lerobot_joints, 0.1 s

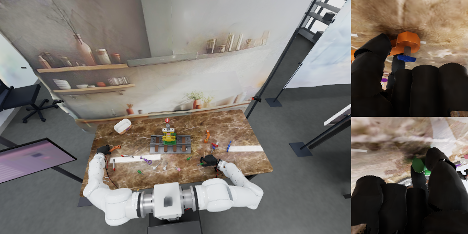R joints -93 -33 53 -68 -46 -46 -37, 324 -281 17, -19 87 -45, -98 -22 0, 14, tips 15 -130 204, 19 -154 186, -24 -127 100, -12 -128 91, 9 -120 81. L joints 59 -42 -47 -33 26 -13 10, 529 547 12, 30 -40 -87, 80 60 0, 15, tips -18 131 201, -10 147 189, -28 125 101, -16 123 93, 2 118 87. Camera -116 -40 1262, 62 -4 -79, -9 -100 -2
{"right_j1.pos": -92.8, "right_j2.pos": -33.2, "right_j3.pos": 52.8, "right_j4.pos": -68.1, "right_j5.pos": -45.9, "right_j6.pos": -45.9, "right_j7.pos": -37.2, "right_grip.pos": 15, "right_thumb_x.pos": 14.5, "right_thumb_y.pos": -130.0, "right_thumb_z.pos": 203.7, "right_index_x.pos": 18.9, "right_index_y.pos": -153.7, "right_index_z.pos": 185.9, "right_middle_x.pos": -24.2, "right_middle_y.pos": -126.8, "right_middle_z.pos": 99.8, "right_ring_x.pos": -12.4, "right_ring_y.pos": -128.4, "right_ring_z.pos": 91.3, "right_little_x.pos": 8.7, "right_little_y.pos": -119.9, "right_little_z.pos": 81.5, "left_j1.pos": 59.0, "left_j2.pos": -42.4, "left_j3.pos": -46.7, "left_j4.pos": -33.4, "left_j5.pos": 25.5, "left_j6.pos": -13.4, "left_j7.pos": 9.8, "left_grip.pos": 15, "left_thumb_x.pos": -17.9, "left_thumb_y.pos": 131.1, "left_thumb_z.pos": 200.6, "left_index_x.pos": -10.0, "left_index_y.pos": 147.3, "left_index_z.pos": 189.1, "left_middle_x.pos": -28.3, "left_middle_y.pos": 125.2, "left_middle_z.pos": 100.5, "left_ring_x.pos": -16.3, "left_ring_y.pos": 122.7, "left_ring_z.pos": 92.8, "left_little_x.pos": 2.3, "left_little_y.pos": 117.8, "left_little_z.pos": 86.5}

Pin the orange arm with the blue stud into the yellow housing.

{"right_j1.pos": -92.8, "right_j2.pos": -33.3, "right_j3.pos": 52.8, "right_j4.pos": -68.0, "right_j5.pos": -46.0, "right_j6.pos": -45.9, "right_j7.pos": -37.4, "right_grip.pos": 0, "right_thumb_x.pos": 14.5, "right_thumb_y.pos": -130.0, "right_thumb_z.pos": 203.7, "right_index_x.pos": 18.9, "right_index_y.pos": -153.7, "right_index_z.pos": 185.9, "right_middle_x.pos": -24.2, "right_middle_y.pos": -126.8, "right_middle_z.pos": 99.8, "right_ring_x.pos": -12.4, "right_ring_y.pos": -128.4, "right_ring_z.pos": 91.3, "right_little_x.pos": 8.7, "right_little_y.pos": -119.9, "right_little_z.pos": 81.4, "left_j1.pos": 59.1, "left_j2.pos": -42.4, "left_j3.pos": -46.8, "left_j4.pos": -33.8, "left_j5.pos": 25.3, "left_j6.pos": -12.7, "left_j7.pos": 9.5, "left_grip.pos": 0, "left_thumb_x.pos": -17.9, "left_thumb_y.pos": 131.1, "left_thumb_z.pos": 200.6, "left_index_x.pos": -10.0, "left_index_y.pos": 147.3, "left_index_z.pos": 189.1, "left_middle_x.pos": -28.3, "left_middle_y.pos": 125.3, "left_middle_z.pos": 100.5, "left_ring_x.pos": -16.3, "left_ring_y.pos": 122.7, "left_ring_z.pos": 92.8, "left_little_x.pos": 2.3, "left_little_y.pos": 117.8, "left_little_z.pos": 86.5}
